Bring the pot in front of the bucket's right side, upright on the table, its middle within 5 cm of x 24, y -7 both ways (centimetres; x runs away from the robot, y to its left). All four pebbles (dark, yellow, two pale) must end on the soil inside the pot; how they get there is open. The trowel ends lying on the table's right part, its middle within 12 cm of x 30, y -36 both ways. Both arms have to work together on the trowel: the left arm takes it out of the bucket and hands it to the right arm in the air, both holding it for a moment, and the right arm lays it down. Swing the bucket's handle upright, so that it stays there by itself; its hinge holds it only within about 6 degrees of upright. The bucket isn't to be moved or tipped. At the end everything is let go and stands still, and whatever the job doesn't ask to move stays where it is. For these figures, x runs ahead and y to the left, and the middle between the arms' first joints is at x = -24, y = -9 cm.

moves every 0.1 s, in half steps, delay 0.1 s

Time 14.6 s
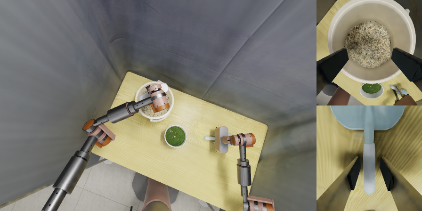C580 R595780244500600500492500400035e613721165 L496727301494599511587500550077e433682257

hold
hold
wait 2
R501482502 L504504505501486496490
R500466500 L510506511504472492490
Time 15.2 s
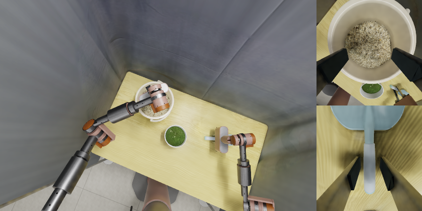C580 R595780244500600501492500400035e614721166 L496727301494599511586499552074e433683257

R496438501 L518536521508450487471
R493418505 L525566527512432481474
R484412510 L525584527511432483470
R476418511e477478530 L524588525509438484477
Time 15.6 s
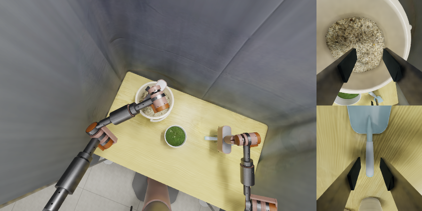C580 R595767244500600500492500400035e614717169 L500736306499599517557487581038e434689254

R480438509500498500495e475484524 L518572519505460490487
R482458509501500502495 L509558512502482495493
R491480505 L504530505501494497500
R498494501 L500510500
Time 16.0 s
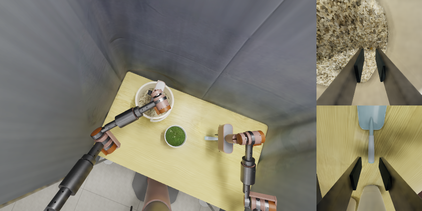C580 R591756246500600500492500400031e611714173 L503750309501598520535481592019e436697250

hold
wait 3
L502510506
L502520512
L502524510
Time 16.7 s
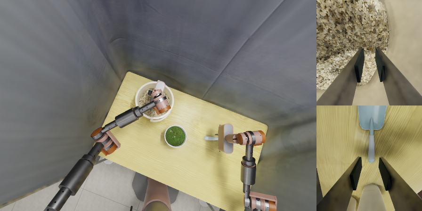C580 R591756246500600500492500400031e611714173 L503752310502598520534481592019e437697249

L500524506
L501516504501500502493
L501508502501500502493e496490508
L500502500500500500491e493490509
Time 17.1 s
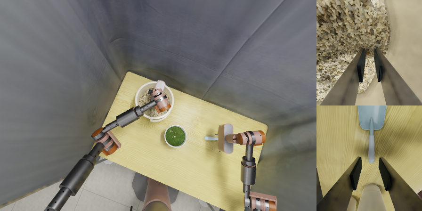C580 R591756246500600500492500400031e611714173 L504755312501598521534480592014e437697249

L498502501500500500492
hold
hold
hold
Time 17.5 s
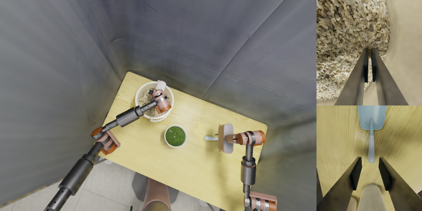C580 R591756246500600500492500400031e611714173 L505755311502598521534480592005e437696250

hold
L499484496500500500507
L500468494
L502464493
L500466494
L499480496
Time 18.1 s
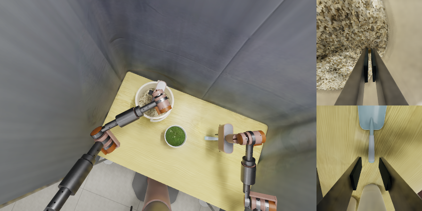C580 R591756246500600500492500400031e611714173 L504750310501598520535480592005e437695250

L500494500
hold
hold
L502478493
L503456484
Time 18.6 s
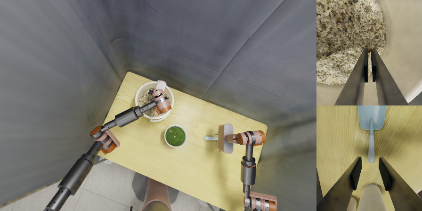C580 R591756246500600500492500400031e611714173 L504748309501598520535480592005e436695251

L517436453499510498500
L526426425497520497500
L537440397496526495500
L544460382496530495500
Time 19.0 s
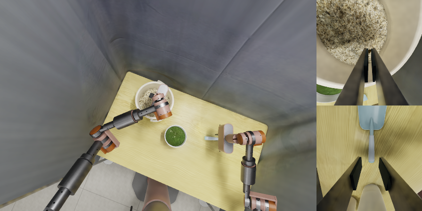C580 R591756246500600500492500400031e611714173 L507735299504598519542481589005e437694251

L550482373497532497500
L550500369497532497500
L551518371494532496500
L550532373494532496500e518538468
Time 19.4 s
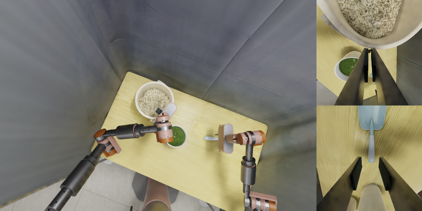C580 R591756246500600500492500400031e611714173 L517732274511598515560482578005e440699247

L547554383497530497500
L544572393497528497500
L532578425497518499500
L523576451498508501500
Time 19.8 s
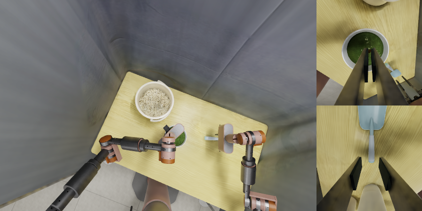C580 R591756246500600500492500400031e611714173 L526743251515598510573482566005e442708240

L513564476e504544458
L507554489e502540459
L504530494499498498514
L501512497500500500514
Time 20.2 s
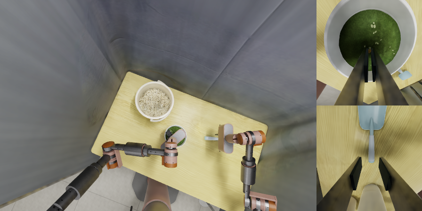C580 R591756246500600500492500400031e611714173 L529755246515598509575483564009e443715233

L499502498500500500505
hold
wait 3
L497476503
L494452506
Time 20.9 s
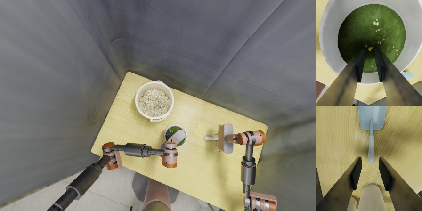C580 R591756246500600500492500400031e611714173 L528756246515599509575483564018e443715233

L483424536501486504500
L473406561502474506500
L466414593503462508500
L460430612503454509500
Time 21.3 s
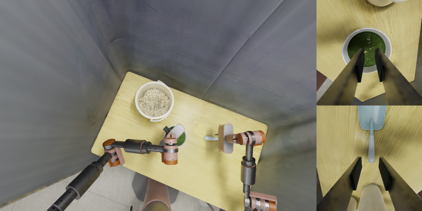C580 R591756246500600500492500400031e611714173 L524741255511599511567485573018e446709237

L454452625504452511500
L452466630505450513500
L450484633505450513500e499430543
L451496635504450511500e500428540
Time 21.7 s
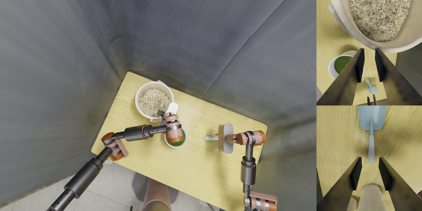C580 R591756246500600500492500400031e611714173 L515732280498599515539487591018e449697245

L448516634504452511500
L451530628504454511500
L458550600503466509500
L468558575502478506500
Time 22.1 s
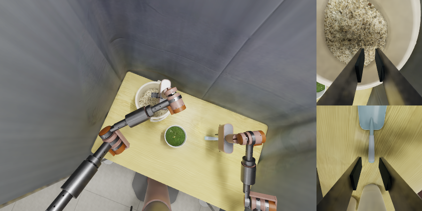C580 R591756246500600500492500400031e611714173 L505737306485598516508485599018e450684250

L480556544501490504500
L488548519
L496528506
L498510501
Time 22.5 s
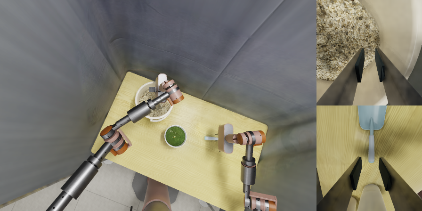C580 R591756246500600500492500400031e611714173 L502746315482597516501484599018e453681250

hold
hold
hold
L499514503
L498526507
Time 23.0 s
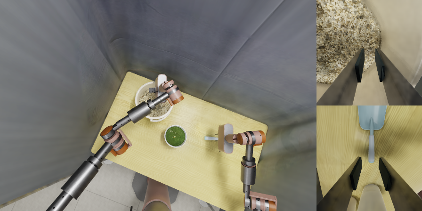C580 R591756246500600500492500400031e611714173 L501747315482597515501485599018e453681250

L498526505
L497520503
L496518501
L496518501
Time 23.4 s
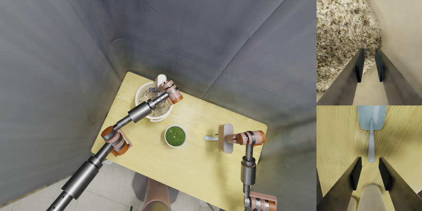C580 R591756246500600500492500400031e611714173 L501751316482597516501484599018e454681250

L498514501498500501494
L498508501498500501494
L500502500500498500490
L500502500500500500492
